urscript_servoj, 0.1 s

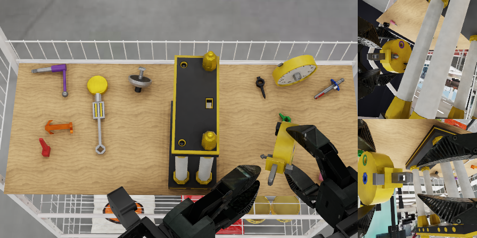R joints -39 -62 77 -108 16 14 -6, 540 -143 119, 77 54 -35, 39 4 92, 82. L joints -7 26 -44 -107 131 0 15, 468 -89 150, 62 -76 -19, 35 6 93, 36. Camera 238 30 1025, 35 0 -94, 1 -100 0
servoj([-0.6737, -1.0799, 1.3403, -1.8911, 0.2871, 0.2381, -0.1090]) # right
rq_move(34) # right
servoj([-0.1198, 0.4535, -0.7623, -1.8678, 2.2898, -0.0059, 0.2534]) # left
rq_move(159) # left

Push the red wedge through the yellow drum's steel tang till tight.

rq_move(145) # right
servoj([-0.1008, 0.4719, -0.7553, -1.8902, 2.2930, -0.0099, 0.2569]) # left
rq_move(157) # left
